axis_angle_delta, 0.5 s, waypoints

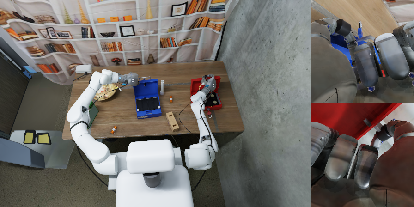R 687 -479 205, 86 5 -51, -6 100 0, 14, tips -51 -149 233, -51 -170 232, -27 -142 136, -6 -143 132, 16 -145 129. L 675 109 224, 69 4 -72, 6 -100 0, 13, tips -45 158 223, -45 180 225, -21 153 127, 0 156 123, 20 157 118. Camera -143 -14 1345, 47 -3 -88, -8 -100 -1

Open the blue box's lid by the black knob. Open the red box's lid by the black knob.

right position: 0.2 0.2 0.3; rotation: -0.06 -0.95 0.32 1.0; gripper: 3.8; thumb: -0.5 1.0 0.4; index: -0.4 -1.0 0.3; middle: 0.0 0.0 0.0
left position: 0.0 0.0 0.0; rotation: 0.24 -0.14 0.96 0.1; gripper: 0.0; thumb: 0.0 0.0 0.0; index: 0.0 -0.1 0.0
